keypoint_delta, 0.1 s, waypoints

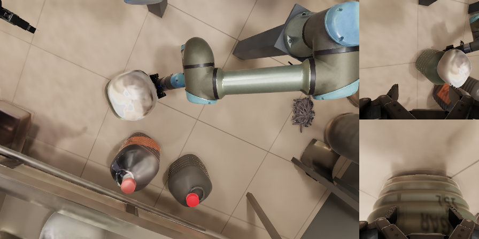R -108 1392 -115, -53 82 -19, 34 0 -94, 87. L -523 894 150, 29 89 -34, 83 -42 -38, 87. Camera 1531, 4 97 -22, 100 -5 0

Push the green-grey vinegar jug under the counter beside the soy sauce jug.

R505503502494498502498498494 L501500500502499498494501502
